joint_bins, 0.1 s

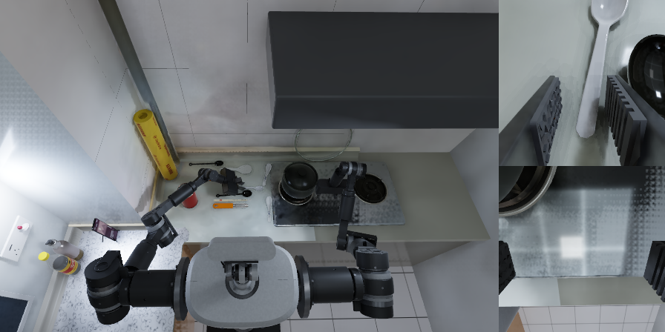R joints -68 74 101 -108 13 132 -6, 482 -437 146, 0 0 -100, -3 -100 0, 80. L joints 35 95 -25 -42 -83 48 55, 610 -1 20, 11 -70 -71, -99 -15 0, 28. Camera -130 -2 1444, 52 -3 -85, -2 -100 2

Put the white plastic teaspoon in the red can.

128 128 128 128 128 128 128 255 128 128 128 129 128 128 129 90
